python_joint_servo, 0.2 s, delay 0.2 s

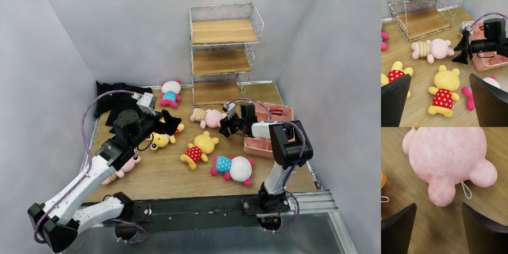R joints 8 99 46 12 -30 -22, 395 -179 52, 58 58 -58, 69 -72 -3, 64. L joints -39 55 55 -8 0 -15, 271 80 334, 78 -62 -14, -57 -78 27, 82. Camera -192 12 935, 56 -1 -83, -6 -100 -3
right.servo_j([0.136, 1.736, 0.808, 0.208, -0.523, -0.379])
right.gripper.move(0.064)
left.servo_j([-0.679, 0.965, 0.964, -0.139, 0.005, -0.270])
left.gripper.move(0.082)

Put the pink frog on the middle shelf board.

right.servo_j([0.184, 1.825, 0.859, 0.316, -0.464, -0.333])
right.gripper.move(0.063)
